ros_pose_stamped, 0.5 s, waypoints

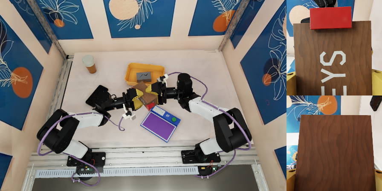R 261 -37 229, 1 100 -9, -2 -9 -100, 72. L 245 1 226, 17 -98 7, -2 -7 -100, 76. Camera -172 -12 961, 51 0 -86, -2 -100 -2
right_pose: {position: {x: 0.2614, y: -0.0371, z: 0.2292}, orientation: {x: -0.737, y: 0.011, z: 0.005, w: 0.676}}
right_gripper: {position: 0.0718}
left_pose: {position: {x: 0.2450, y: 0.0013, z: 0.2255}, orientation: {x: -0.068, y: 0.678, z: -0.730, w: 0.050}}
left_gripper: {position: 0.0757}

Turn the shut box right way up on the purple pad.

right_pose: {position: {x: 0.2616, y: -0.0372, z: 0.2299}, orientation: {x: -0.737, y: 0.010, z: 0.004, w: 0.676}}
right_gripper: {position: 0.0914}
left_pose: {position: {x: 0.2451, y: 0.0012, z: 0.2247}, orientation: {x: -0.068, y: 0.679, z: -0.730, w: 0.050}}
left_gripper: {position: 0.0657}
